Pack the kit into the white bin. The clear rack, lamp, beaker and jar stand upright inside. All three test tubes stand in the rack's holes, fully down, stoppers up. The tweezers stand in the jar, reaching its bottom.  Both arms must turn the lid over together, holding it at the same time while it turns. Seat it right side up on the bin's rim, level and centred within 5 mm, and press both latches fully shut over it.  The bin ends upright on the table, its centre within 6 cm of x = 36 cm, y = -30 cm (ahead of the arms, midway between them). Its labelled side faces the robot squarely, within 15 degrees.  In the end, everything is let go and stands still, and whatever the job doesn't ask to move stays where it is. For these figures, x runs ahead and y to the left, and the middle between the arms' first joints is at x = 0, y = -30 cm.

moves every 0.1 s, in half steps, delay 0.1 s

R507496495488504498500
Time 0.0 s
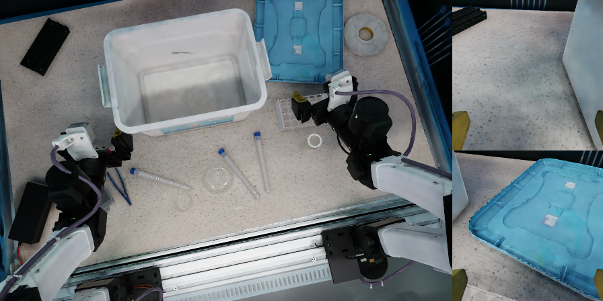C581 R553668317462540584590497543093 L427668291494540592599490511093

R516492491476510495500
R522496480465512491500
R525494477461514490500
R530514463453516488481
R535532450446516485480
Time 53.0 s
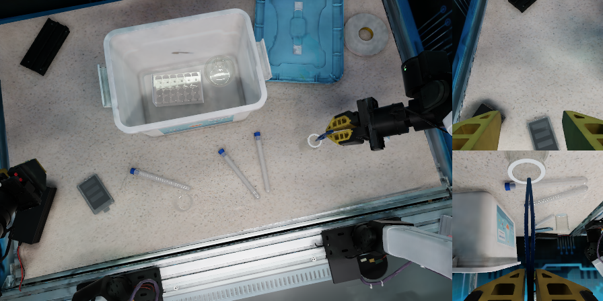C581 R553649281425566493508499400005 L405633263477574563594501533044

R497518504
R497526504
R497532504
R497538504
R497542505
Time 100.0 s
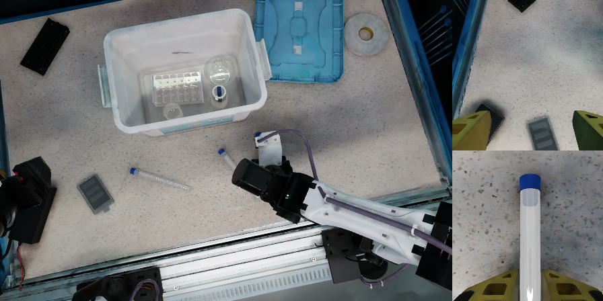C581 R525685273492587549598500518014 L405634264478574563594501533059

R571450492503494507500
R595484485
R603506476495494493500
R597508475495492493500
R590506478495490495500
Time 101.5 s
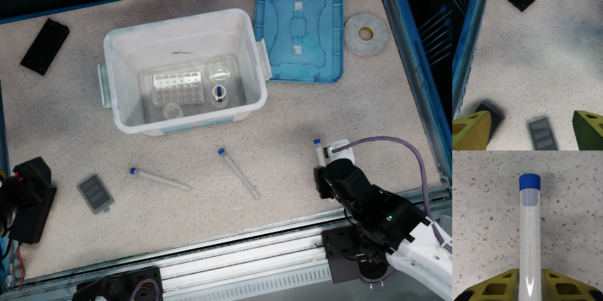C581 R562683267489586549598500521014 L405634264478574563594501533059

R492508509505498507500
R493508507505498505500
R495510505
R497512504502498502500
R497512504
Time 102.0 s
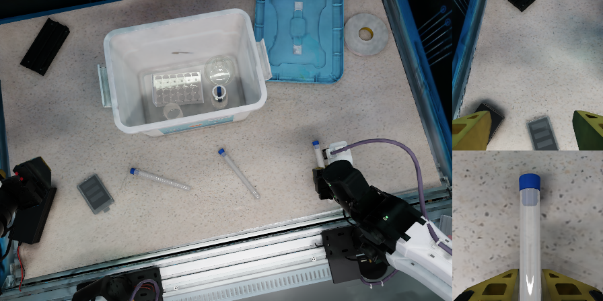C581 R562686267489586549598500521014 L405634264478574563594501533059

R495506505
R494502507505498505500
R492498509505498505500
R492496509505500507500
R492496509505500507500
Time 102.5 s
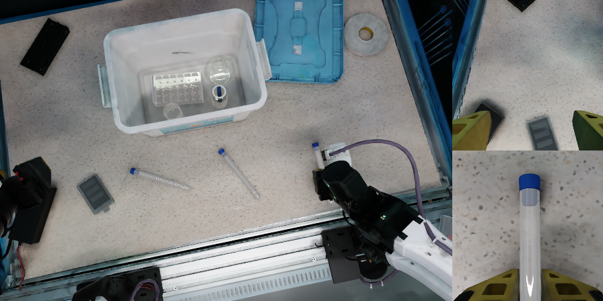C581 R563687266490587548598499522014 L405634264478574563594501533059

R492496509505500507500
R493498507505500505500
R495498505
R497498504
hold
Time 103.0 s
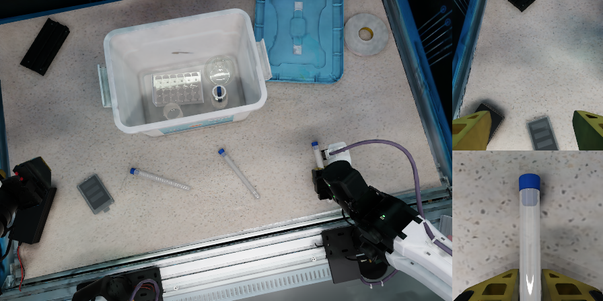C581 R562688267488586549598501522014 L405634264478574563594501533059

hold
hold
hold
R500500498498500500514
R500500498500500500514
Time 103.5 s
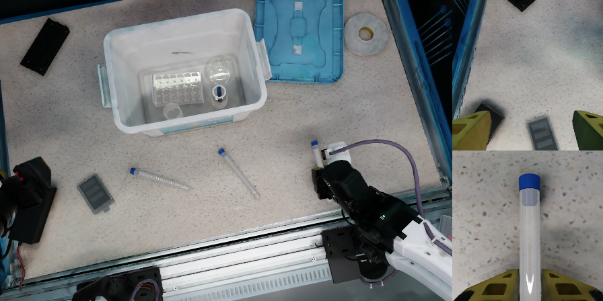C581 R562687267488586550598501522017 L405634264478574563594501533059

R500500498500500500509
hold
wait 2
R500490498
R500480498
R503472496498500498500
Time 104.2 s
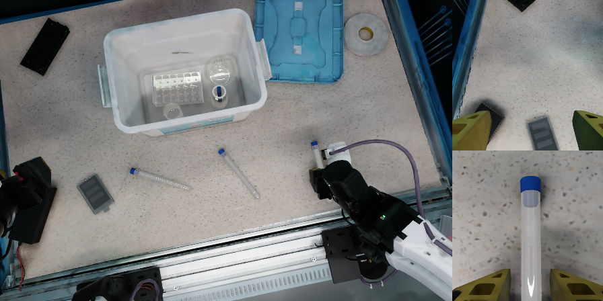C581 R562687267488586550598501522026 L405634264478574563594501533059

R505466495496500497500
R508456491493500494500
R511452488491500492500
R499456485482494488500
R485464485475488485500
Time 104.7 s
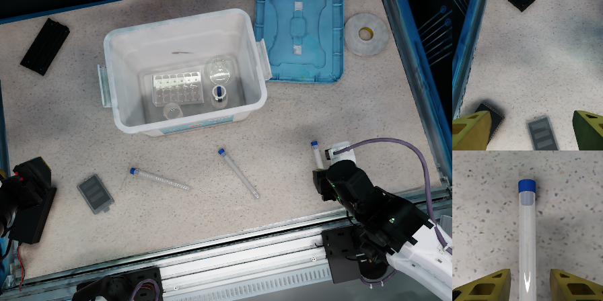C581 R563682266489587548598500522026 L405634264478574563594501533059

R456468487467482483500
R432476484461478482500
R440480484470482488500
R438482481473486491500
R436482475473488491500
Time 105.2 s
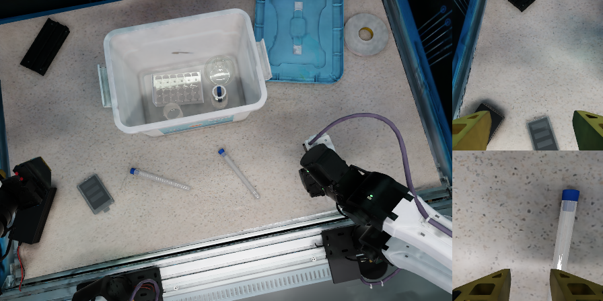C581 R552677265493595530594496535026 L405634264478574563594501533059

R430484474472488488500
R429486467467488483500
R437488459461490480500
R433486458458488477500
R433484458458488477500
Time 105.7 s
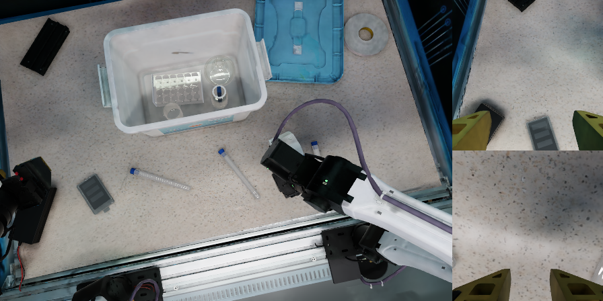C581 R537676263498599514589496546026 L405634264478574563594501533059

R447482461464490478500
R450484463466490479500
R458486467468490479500
R459488471469490480500
R475490472475490481500
